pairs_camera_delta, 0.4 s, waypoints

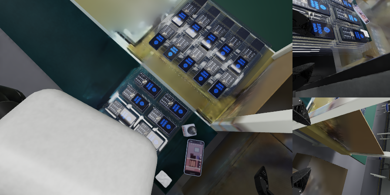R 435 239 600, 29 -66 69, 94 32 -8, 92. L -274 247 811, 73 35 59, -59 75 30, 59. Camera 891, 0 -17 -99

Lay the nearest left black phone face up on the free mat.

L: position x=+6 y=-8 z=+5 rotation rx=+0.3 ry=-0.3 rz=+0.0 grip=-1
